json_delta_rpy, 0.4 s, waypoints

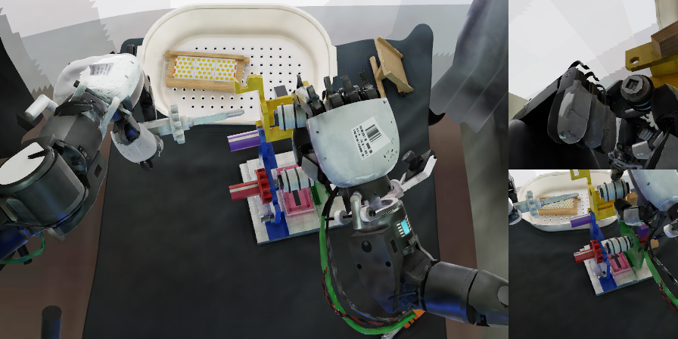R 482 -2 188, 54 63 -56, -62 -16 -77, 29, tips 14 101 80, 16 46 85, 20 76 14, 36 76 4, 53 77 -6. L 455 189 172, 20 -73 -66, 95 31 -5, 18, tips 43 -92 60, 38 -47 63, 22 -65 6, 36 -66 -10, 51 -64 -22. Camera 148 15 843, 36 5 -93, 8 -100 -2

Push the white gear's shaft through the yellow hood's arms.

{"right": {"position": {"x": 3.7, "y": 5.4, "z": -1.9}, "rotation": {"roll": 0.0, "pitch": 0.0, "yaw": 0.3}, "grip": 0.00, "thumb": {"thumb_x": -0.1, "thumb_y": 0.3, "thumb_z": 0.0}}, "left": {"position": {"x": -0.1, "y": 0.0, "z": -0.1}, "grip": 0.00, "thumb": {"thumb_x": 0.0, "thumb_y": -0.1, "thumb_z": 0.0}}}
